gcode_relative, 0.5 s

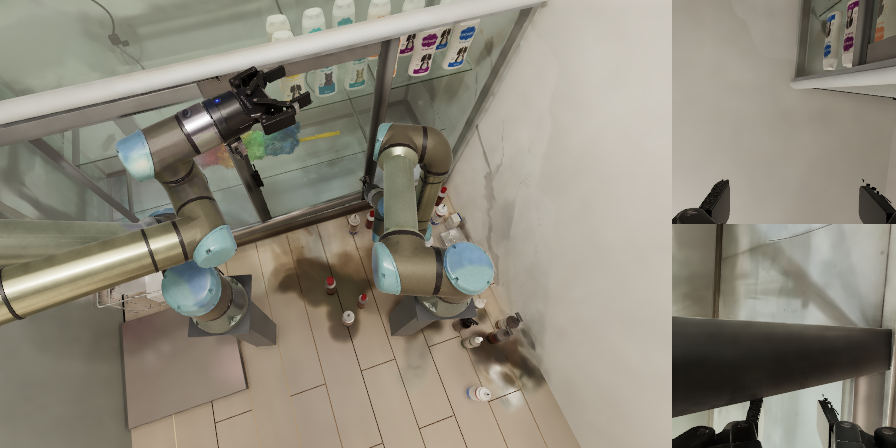R 577 -175 318, 74 18 -65, -61 -21 -76, 39. L 296 43 1169, 50 -86 0, 86 50 -9, 87. Camera -210 6 1642, 41 -3 -91, -7 -100 0

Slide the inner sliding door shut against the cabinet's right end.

T1 G91 G1 X7.2 Y-28.6 Z3.2 A-0.7 B-0.3 C0.0 S39.3
T2 G91 G1 X0.0 Y0.0 Z0.0 A0.0 B0.0 C0.0 S87.6
